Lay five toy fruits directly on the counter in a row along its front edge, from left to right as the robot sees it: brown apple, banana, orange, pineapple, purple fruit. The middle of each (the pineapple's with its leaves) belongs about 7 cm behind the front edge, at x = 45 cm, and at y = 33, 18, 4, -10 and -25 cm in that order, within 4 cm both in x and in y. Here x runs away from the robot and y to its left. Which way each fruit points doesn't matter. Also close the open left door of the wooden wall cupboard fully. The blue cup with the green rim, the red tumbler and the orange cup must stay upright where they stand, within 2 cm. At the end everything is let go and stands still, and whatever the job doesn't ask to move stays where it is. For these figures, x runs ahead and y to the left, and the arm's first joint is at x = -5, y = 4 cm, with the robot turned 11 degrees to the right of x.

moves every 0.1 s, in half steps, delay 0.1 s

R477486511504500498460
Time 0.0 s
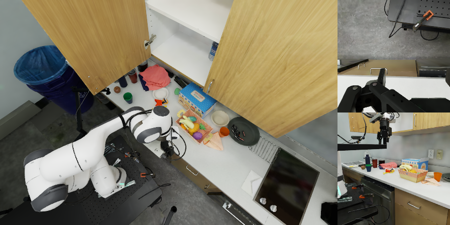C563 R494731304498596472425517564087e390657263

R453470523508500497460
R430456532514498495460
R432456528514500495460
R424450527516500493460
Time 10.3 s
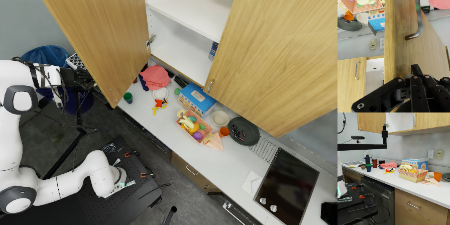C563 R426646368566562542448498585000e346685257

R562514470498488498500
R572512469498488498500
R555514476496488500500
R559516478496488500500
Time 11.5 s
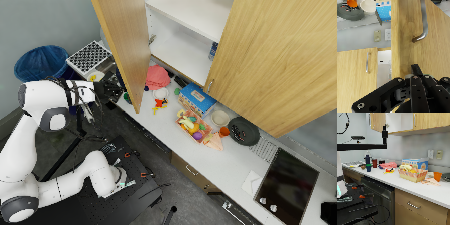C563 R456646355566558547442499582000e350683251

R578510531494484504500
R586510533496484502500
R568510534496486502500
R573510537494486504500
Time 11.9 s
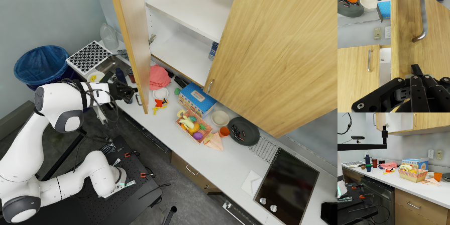C563 R469647355564558550440499580000e355677252

R575510543494484504500
R585508547494484502500
R567504544496486502500
R573504551496486504500
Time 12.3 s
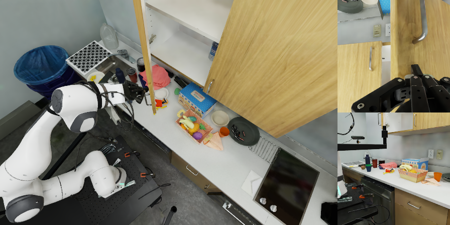C563 R480648356563558552437499578000e361672253

R578502557496484504500
R586500561496484504500
R570500558496484504500
R574500565496484504500
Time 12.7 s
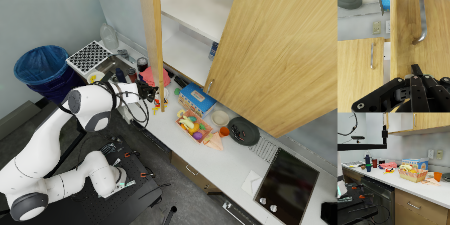C563 R491648358562557554435499576000e368667255

R577500571496484504500
R583498577496484504500
R567500572496486504500
R571500578498484504500
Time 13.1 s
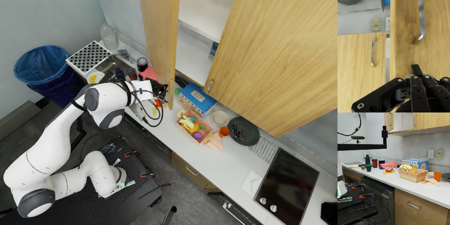C563 R502648362561557555433500574000e376662258

R573502584498484504500
R580502591500482504500
R563502582500484504500
R566502590500484504500
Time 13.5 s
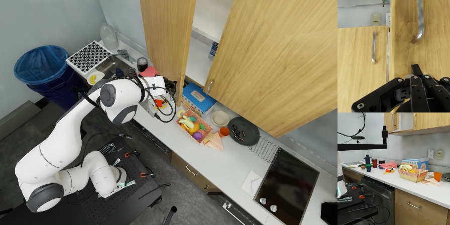C563 R512648366560557556431501572000e385658263

R568502596500484504500
R573502602500482506500
R558504593500484506500
R562506598500484506500
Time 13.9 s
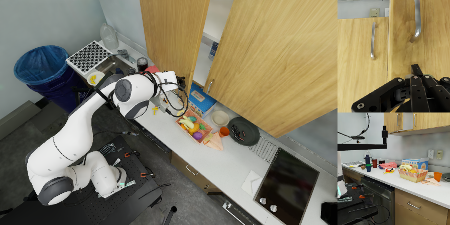C563 R521647372559557558429502570000e394655268

R563506604500484504500
R563506606502482504500
R554506601502484504500
R548508597500486504500
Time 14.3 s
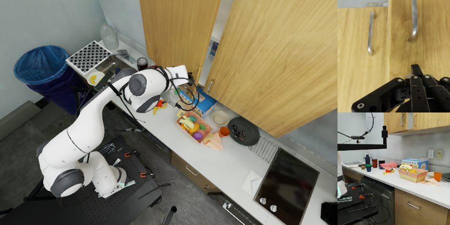C563 R530647379557556560427501568000e403654274

R538508592500488504500
R530508586500488504500
R519508575500488506500
R515510571500490506500
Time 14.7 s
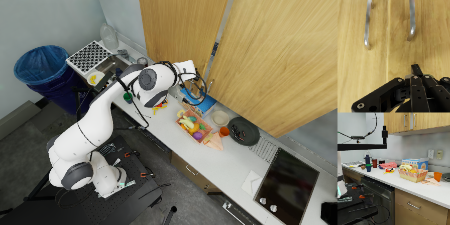C563 R536647385557556561426502567000e410654279

R512512567500490506500
R508514566500490506500
R508516566500490506500
R506516564500490506500
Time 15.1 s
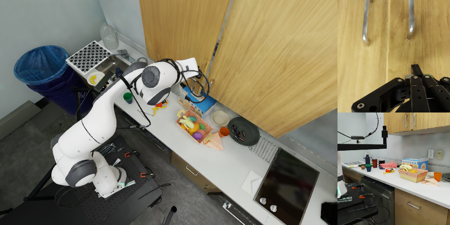C563 R539646388557556561426502567000e412654281

R504516562500490506500
R504516562500490506500
R504518560500490506500
R502518560500490506500
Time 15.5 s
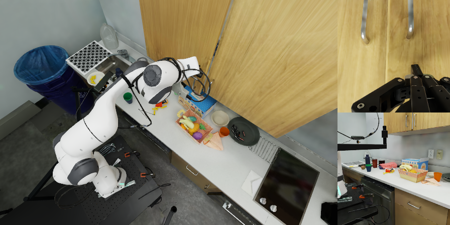C563 R540646389557555561426502567000e414654282

R502518558498490506500
R502518558500490506500
R500518556498490506500
R500518556498490506500
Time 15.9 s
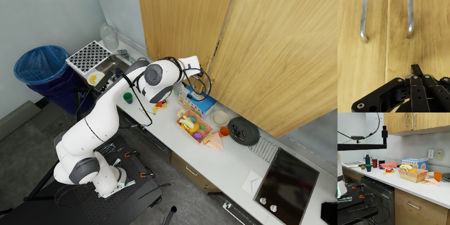C563 R540646390557555561426502567000e415654283

R497518554499490508500
R497518552499490508500
R495520552499490508500
R495522550499490508500
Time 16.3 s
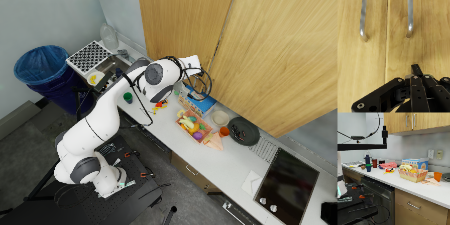C563 R541646391556555561426502567000e415654284

R497518546498492506500
R502512532500494504500
R503504516
hold
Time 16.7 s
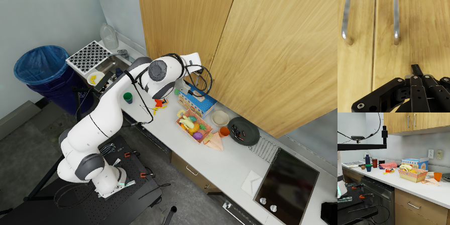C563 R540648397552557563423500564000e418655286

hold
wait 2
R485506485494506494500
R468512470489512491500
R452530467485516487540
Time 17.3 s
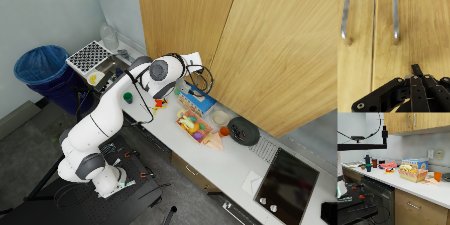C563 R540648397552558563423501564000e418655286

R432548464483518485540
R416570473485516485540
R410584478487514487540
R426572477489512489540
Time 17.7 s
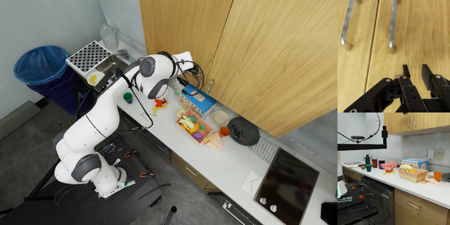C563 R535653397560558555427510568031e414654284

R434574478491510489540
R441576482491508487538
R445574485491508487525
R441582492493506488513
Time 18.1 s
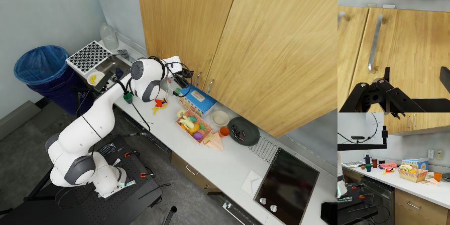C563 R528663400563558552429515569080e409654282

R440584496493506488500
R438586498493506486500
R438588500493504486500
R436588500495502486500
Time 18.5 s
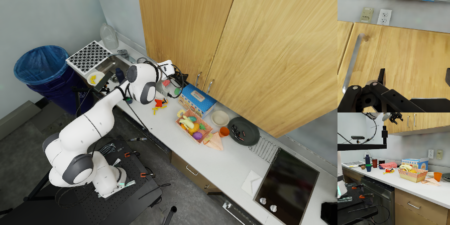C563 R522675405565556551430519569087e407654282

R438588500495500488500
R449568489495502490500
R449568489495500490500
R447568493495500488500
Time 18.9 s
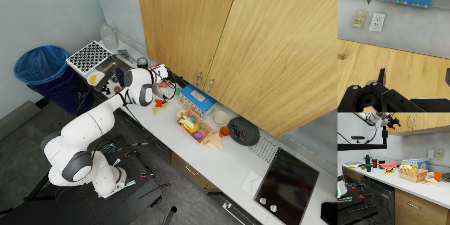C563 R516685410566555551429521567087e405654283

R442578498495498488500
R449568493495500490500
R447572493496498492500
R448576495496496492500
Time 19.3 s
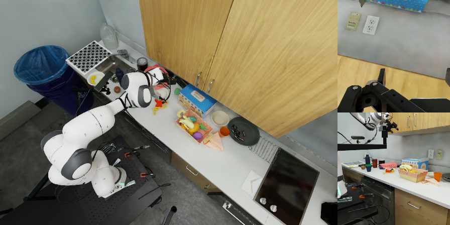C563 R511694413566554552429524566087e404654285

R442584500496494492500
R452574495496494494500
R450578495496492496500
R448582497494490496500
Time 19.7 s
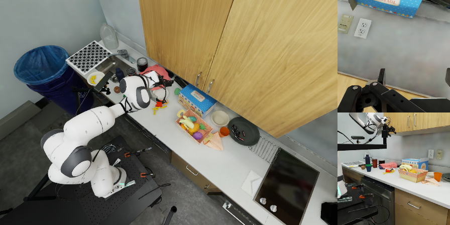C563 R503704417565553554426526563087e403654287

R442592502494488498500
R452580497494492498500
R450584497494490500500
R446588497492488503500
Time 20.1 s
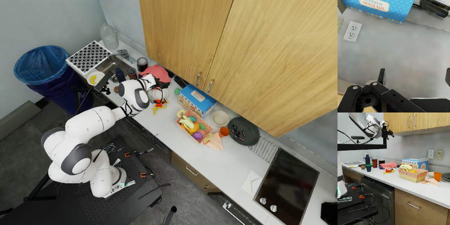C563 R497713419562554557423526559087e403655289

R440598500492484504500
R450586495492488504500
R447588493492486504500
R443590494490484505500
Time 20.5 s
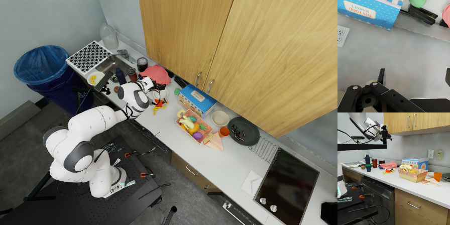C563 R490722422557557560419526553087e404655291

R435600492490482507500
R447586489490486507500
R445588485490486507500
R439592484488484507500
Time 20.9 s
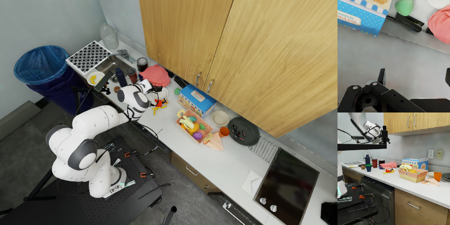C563 R483731424551560562415525546087e407655292

R431602484487482509500
R443588482489486509500
R440588478489484509500
R434592476489482509500
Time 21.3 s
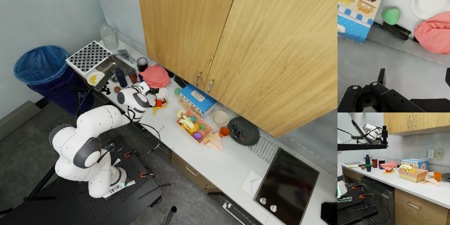C563 R476740425544564563411523539087e410655294

R428600472487480511500
R440584474489486509500
R438586472487486511500
R432588468487484511500
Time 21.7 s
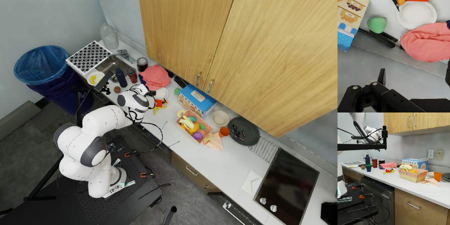C563 R468749425537567564407521531087e415656295

R422598465485480509500
R434582464486484507500
R430582464487484509500
R423584463487484509500
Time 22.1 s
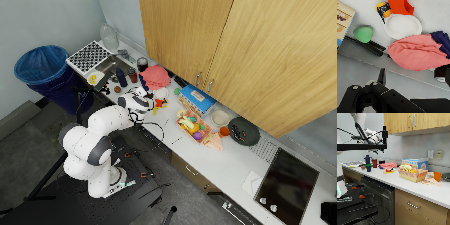C563 R461758424530571563405519524087e419657296

R411594460487482509500
R427578463488486507500
R427578463488486507500
R427580463488486505500
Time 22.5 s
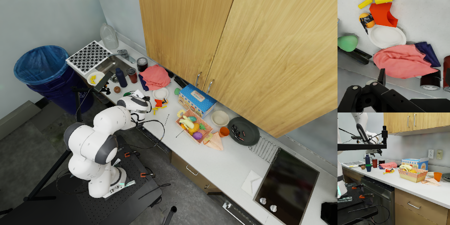C563 R453766422523574563403516517087e424658297

R419588459488486505500
R411590460488488507500
R411588460490488507500
R417582459490490505500
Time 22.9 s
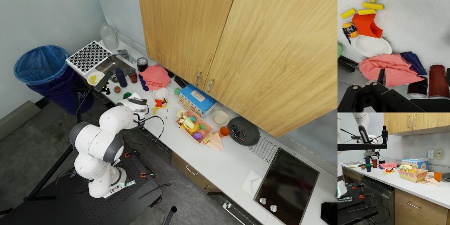C563 R443775420516577561401513509087e430660298

R435568462492492503500
R442558464494492502500
R448550465496494500500
R452546465
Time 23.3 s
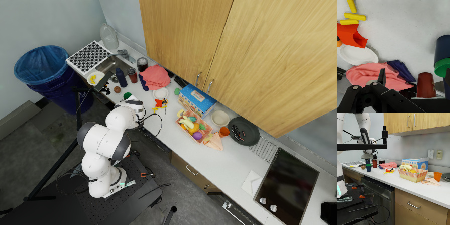C563 R435783419512579560401510506087e436662300

R456542465
R460538464496496500500
R464536464
R466534466
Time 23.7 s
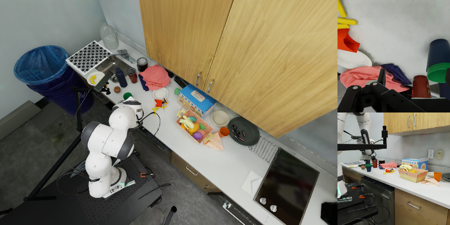C563 R431786418510579560401509505087e439664301

R466532466
R466532466498496498500
R468528466
R472524468
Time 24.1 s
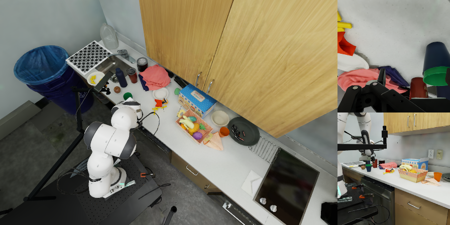C563 R429789418510579560400508505087e441665302

R478520467
R480518469
R482516469
R482516469
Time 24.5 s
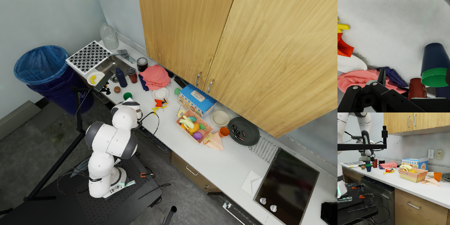C563 R428789418509579560400508505087e442666302

R486514471
R495508478
R503502486
R507498492
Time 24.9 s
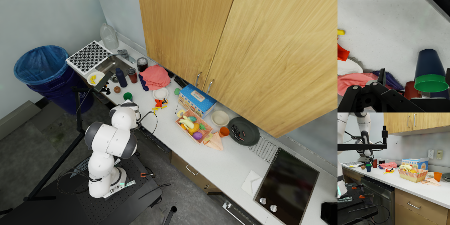C563 R425792415509580560400508503087e441665302

R508496496
R506496498
R502496500
R500496500
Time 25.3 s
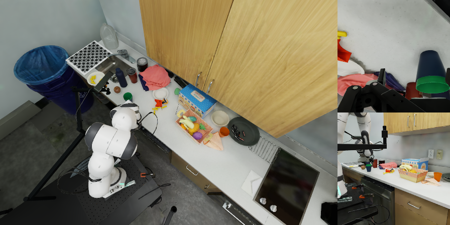C563 R426792414509580560400509503087e442665301

R500496500
R502496500
R502496500
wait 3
R496500498
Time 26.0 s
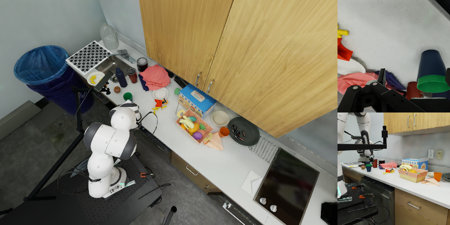C563 R427791414510579560401510504087e441665301

R496500498
R494500498
R496500500
hold
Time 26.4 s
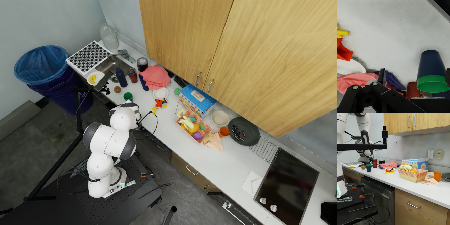C563 R426791414510580560401510503087e440665301

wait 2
R476518506502502504500
R454536509504504506500
R437554514506506506500
R425566521509506509500
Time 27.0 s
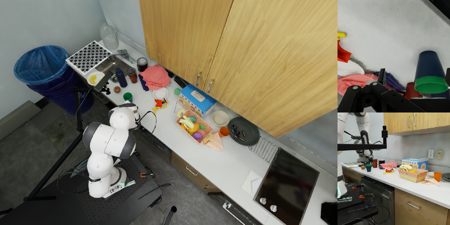C563 R424793414511579560401510505087e440665302

R419570525511506511500
R420572529513506515500
R420572535515506515500
R420570537515506515500
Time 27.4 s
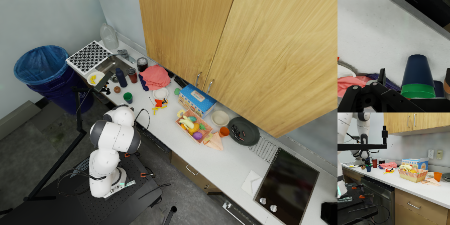C563 R414800416513576564401509509087e445670308

R419564545515508515500
R421562549515508513500
R422554561515508511500
R422546571517508509500
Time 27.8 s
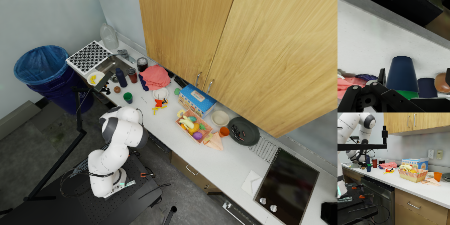C563 R405805419513571569401505513087e452678315

R425540581515506509500
R425536585515506509500
R446536568508504507500
R450536567506506506500
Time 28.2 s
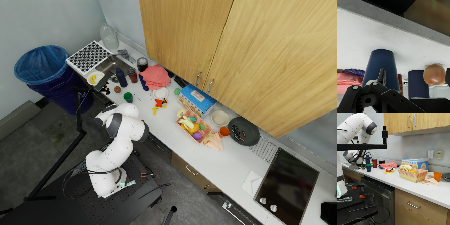C563 R395806429514564575401502517087e452687325

R450538571506506506500
R460538561504506504500
R456540561502504504500
R458544559500504504500
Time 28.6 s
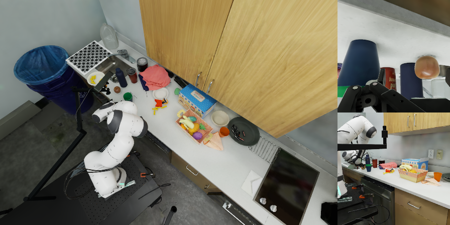C563 R387805440514560579402499519087e449693332

R461544557500504504500
R473548542
R476552534
R482554527494504500500
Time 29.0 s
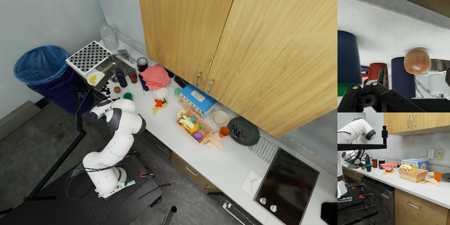C563 R381804448514557581402497519087e446696337

R486554525494504498500
R487554521494502498500
R489556519492502499500
R491558515492502499500e498554530
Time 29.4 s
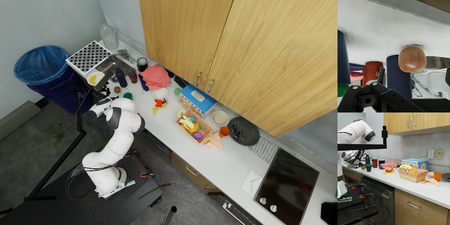C563 R378804452514556582402496520087e444699340

R491558515492502497500e498554528
R491558513490502497500
R491558509490502499500
R496560504490502499500
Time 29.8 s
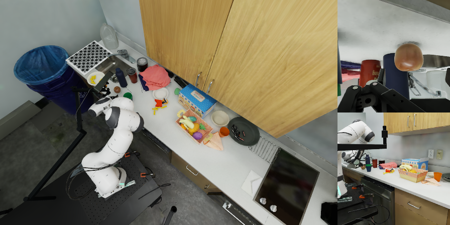C563 R376804455514555582402496519087e443700341

R502562498488504499500
R504564496488504499500
R504562494488502497500
R504562494488502497500
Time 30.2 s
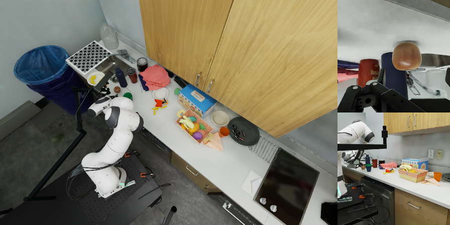C563 R376804456514555582402496519087e442701342

R501558492488502499500
R495550490490502501500
R491538491492502503500
R491522491
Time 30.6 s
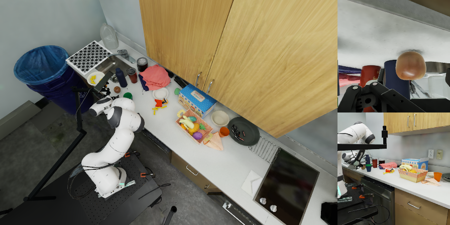C563 R377809456516558580402498520087e443704343

R494508494
R498496498
R500490500
R502488500
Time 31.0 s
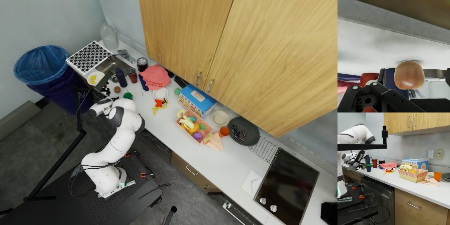C563 R376812455515559579402497521087e444707345

R500490498
R502490498
R502492496
R504492496
R504494496
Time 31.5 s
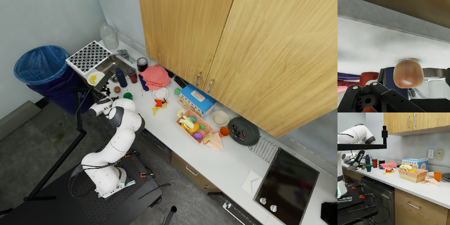C563 R376812455515559579402497521087e444707345

R506494496
R506494496
R506494496
R504496496
R502500494
R502502494
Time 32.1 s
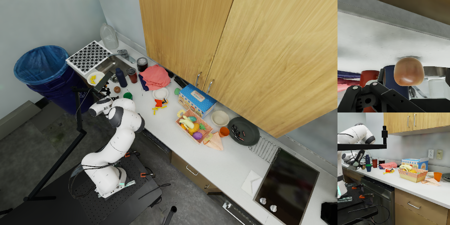C563 R376811455516559579402498521087e444707344

R502502494
R502502496
hold
hold
